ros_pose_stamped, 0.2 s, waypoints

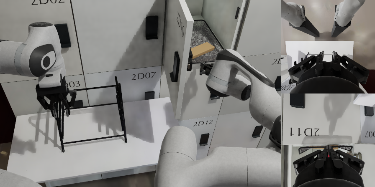R 582 -559 229, 95 16 -27, -17 99 1, 1. L 296 97 319, -16 1 -99, 0 100 1, 36. Camera -447 -60 1063, 72 -13 -68, -18 -98 0
right_pose: {position: {x: 0.5825, y: -0.5594, z: 0.2290}, orientation: {x: -0.064, y: 0.796, z: 0.053, w: 0.600}}
right_gripper: {position: 0.0011}
left_pose: {position: {x: 0.2958, y: 0.0974, z: 0.3188}, orientation: {x: -0.001, y: -0.997, z: -0.003, w: 0.081}}
left_gripper: {position: 0.0356}

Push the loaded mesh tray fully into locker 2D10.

right_pose: {position: {x: 0.5796, y: -0.5586, z: 0.2289}, orientation: {x: -0.068, y: 0.794, z: 0.052, w: 0.602}}
right_gripper: {position: 0.0000}
left_pose: {position: {x: 0.2958, y: 0.0976, z: 0.3189}, orientation: {x: -0.003, y: -0.997, z: -0.003, w: 0.082}}
left_gripper: {position: 0.0361}
